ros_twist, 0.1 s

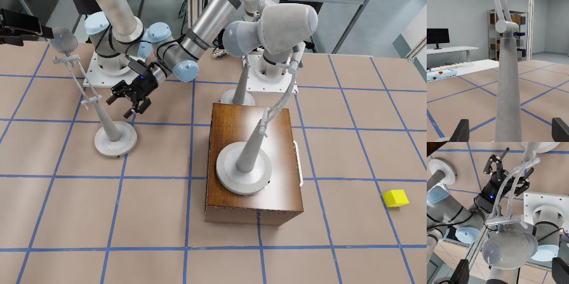R 412 -331 469, -63 35 -69, -13 -93 -35, 88. L 362 -265 148, 77 -63 -14, -64 -77 -1, 87. Camera 869 26 825, -50 6 -87, 1 100 7

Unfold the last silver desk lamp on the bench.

finished: true
